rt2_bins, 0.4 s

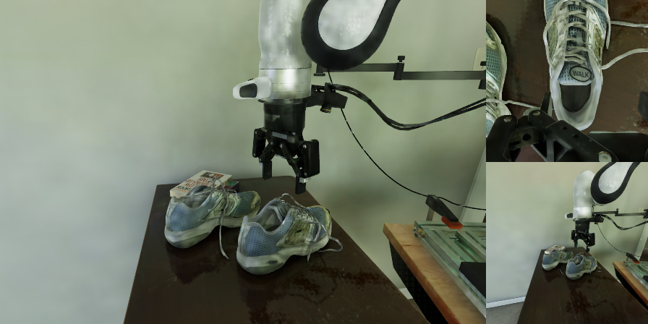R 423 -126 161, -2 0 -100, -65 76 1, 88. Camera 468 382 393, 6 -94 -34, -100 -6 0

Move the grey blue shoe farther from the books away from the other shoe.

0 130 127 125 128 128 128 2
